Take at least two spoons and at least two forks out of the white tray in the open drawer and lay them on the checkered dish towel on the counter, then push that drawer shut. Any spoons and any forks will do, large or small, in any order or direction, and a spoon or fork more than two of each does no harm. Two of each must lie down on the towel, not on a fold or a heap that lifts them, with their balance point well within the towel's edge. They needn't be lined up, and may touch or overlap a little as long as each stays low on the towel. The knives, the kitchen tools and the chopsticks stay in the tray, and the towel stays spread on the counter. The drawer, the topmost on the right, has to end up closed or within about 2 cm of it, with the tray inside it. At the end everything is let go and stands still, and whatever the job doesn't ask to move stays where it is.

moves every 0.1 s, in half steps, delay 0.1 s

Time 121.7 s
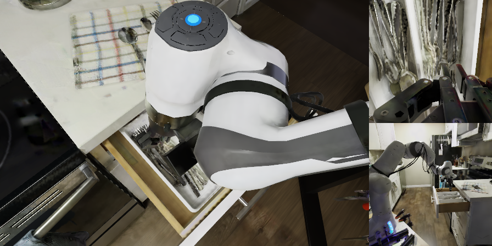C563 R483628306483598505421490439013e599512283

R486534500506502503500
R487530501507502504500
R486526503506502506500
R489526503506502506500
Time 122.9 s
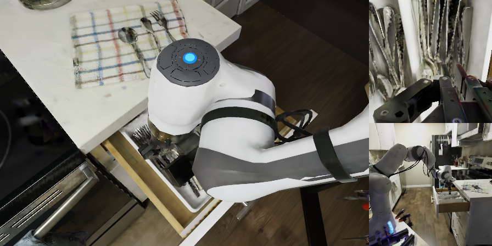C563 R483638304483598505422490439013e596518282

R491504506504502504500
R494504503
hold
hold
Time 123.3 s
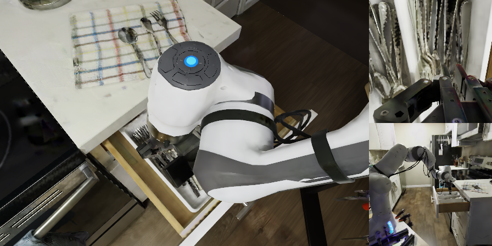C563 R482638305481598507421489439013e596518282

hold
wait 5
R503510503
R503518503
R503526503
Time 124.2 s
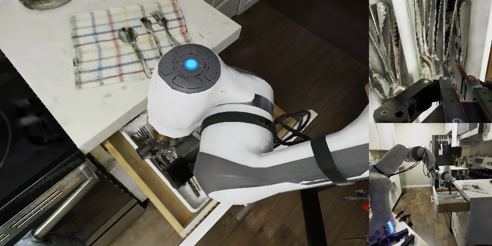C563 R482639305481598507421489439013e596519282

R501526501
R501524501
R499522501
R497520500
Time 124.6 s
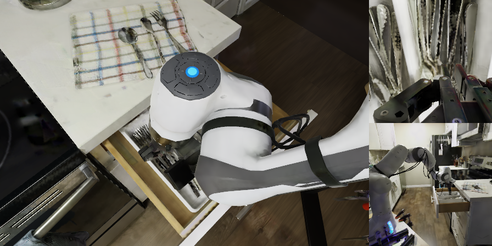C563 R482642305482598508421490439013e595520282

R497518500
R496516499
R496512499
R496508499
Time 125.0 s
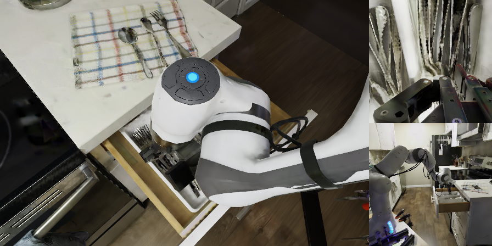C563 R482644305482598508421490439013e594521282

R496506499
R496504499
R496504499
hold
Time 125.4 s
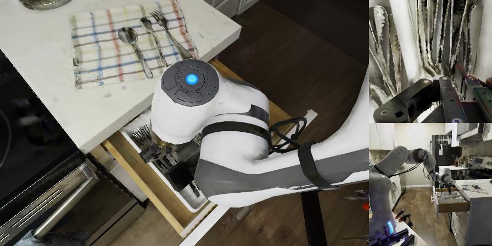C563 R482645305481598508421490439013e594522282

hold
hold
hold
hold
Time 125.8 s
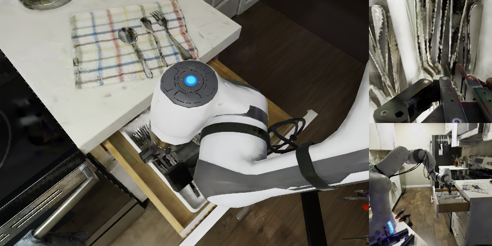C563 R482645305481598508421490439013e594522282

hold
R501500499499502499486
R501500499499502499486
R501500499499500499489
R501500499500500500492
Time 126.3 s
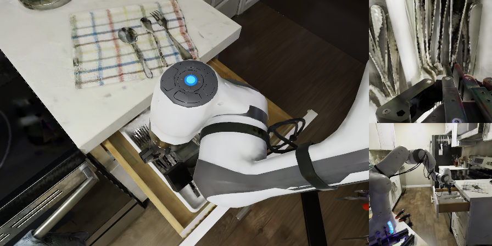C563 R482645305481598508421490439007e594522282

R503500500500500500493
R503498500500500500493
R506478497
R509458492
R527428479
R545400466
R571396472
